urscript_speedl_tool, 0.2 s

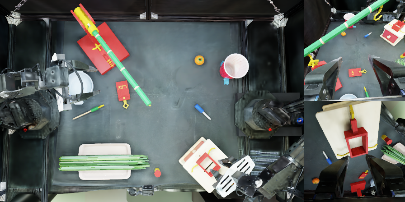R 246 815 -179, -25 97 2, -77 -19 -60, 35. L -151 663 101, 86 50 12, 14 1 -99, 56. Camera 1005, 2 100 6, 100 -2 0

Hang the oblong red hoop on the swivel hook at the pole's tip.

speedl(in_tool([0.096, 0.000, -0.006, 0.23, -0.20, -0.26]), a=5) # right
rq_move(115) # right
speedl(in_tool([0.000, 0.000, 0.000, 0.00, 0.00, 0.00]), a=5) # left
rq_move(25) # left
